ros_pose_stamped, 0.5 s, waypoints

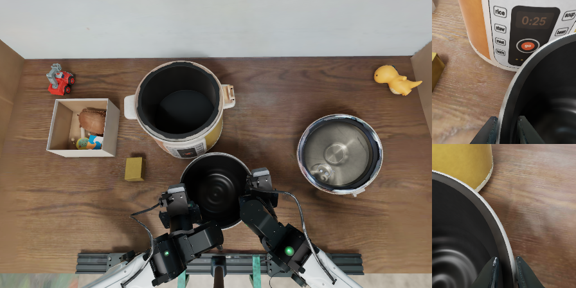R 251 -95 148, 80 15 -58, 17 -98 -2, 14. L 212 110 150, 81 13 -57, 18 -98 3, 16. Camera 156 0 858, 27 1 -96, 0 -100 -1
right_pose: {position: {x: 0.2508, y: -0.0952, z: 0.1483}, orientation: {x: -0.885, y: -0.073, z: -0.458, w: 0.047}}
right_gripper: {position: 0.0141}
left_pose: {position: {x: 0.2124, y: 0.1096, z: 0.1497}, orientation: {x: -0.881, y: -0.088, z: -0.463, w: 0.028}}
left_gripper: {position: 0.0161}

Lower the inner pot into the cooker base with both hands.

right_pose: {position: {x: 0.2500, y: -0.0941, z: 0.1464}, orientation: {x: -0.886, y: -0.078, z: -0.455, w: 0.045}}
right_gripper: {position: 0.0044}
left_pose: {position: {x: 0.2119, y: 0.1112, z: 0.1477}, orientation: {x: -0.884, y: -0.082, z: -0.460, w: 0.033}}
left_gripper: {position: 0.0055}
